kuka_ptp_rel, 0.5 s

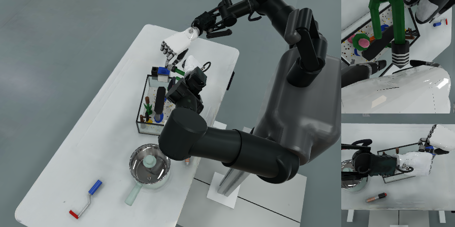R joints 71 -45 2 79 -97 -29 32, 428 -80 251, 8 63 -77, 22 74 63, 37, tips -30 95 192, -31 166 205, -32 117 142, -51 122 141, -69 129 139. L joints -111 22 20 -102 112 5 -1, 338 -61 237, 37 -18 -91, -21 -97 11, 14, tips 12 105 198, 12 153 207, 20 115 147, 38 118 146, 56 125 146. Camera 148 525 1002, 21 -46 -86, -91 -41 0

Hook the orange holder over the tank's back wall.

R: PTP_REL {A1 -2.18, A2 1.84, A3 4.28, A4 -3.88, A5 -1.02, A6 1.98, A7 2.79}
R: GRIP(44.0)
L: GRIP(0.0)
